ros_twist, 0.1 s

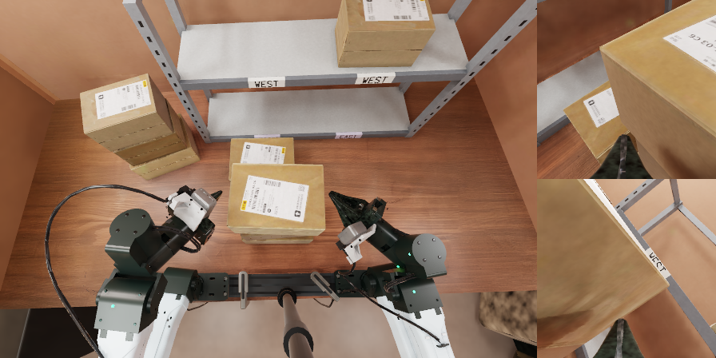R 191 -115 257, 68 73 8, 41 -46 79, 0. L 196 136 270, 73 -58 -37, -66 -74 -14, 0. Camera 50 10 786, 33 3 -94, -2 -100 -4

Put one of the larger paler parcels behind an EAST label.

right_twist: {linear: {x: -0.006, y: 0.028, z: -0.018}, angular: {x: -0.04, y: -0.01, z: 0.04}}
right_gripper: {position: 0.000}
left_twist: {linear: {x: -0.001, y: -0.010, z: -0.005}, angular: {x: -0.02, y: -0.04, z: 0.02}}
left_gripper: {position: 0.000}
